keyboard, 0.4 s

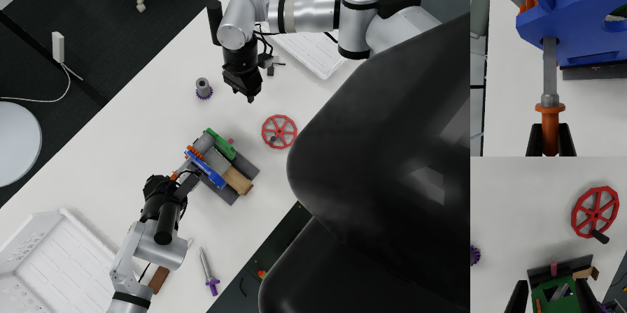R 23 781 345, 9 95 -29, 74 -26 -62, 53. L -189 781 74, -9 79 60, 66 50 -56, 16. Camera 932, 0 98 19, 100 0 0

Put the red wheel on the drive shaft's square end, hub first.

R> x1 L> d4 w5 x16
